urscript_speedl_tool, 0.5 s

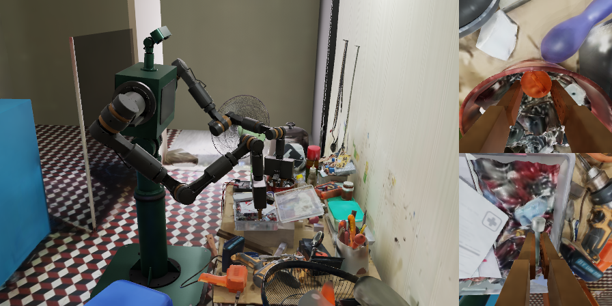R 115 796 1495, 6 100 -1, 2 -1 -100, 4. L 236 899 1976, -3 100 -6, -93 0 38, 27. Camera 939, 0 34 94, 100 0 0

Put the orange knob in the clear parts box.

speedl(in_tool([-0.002, -0.007, 0.015, 0.01, 0.00, 0.00]), a=5) # right
rq_move(255) # right
speedl(in_tool([0.000, 0.000, 0.000, 0.00, 0.00, 0.00]), a=5) # left
rq_move(192) # left
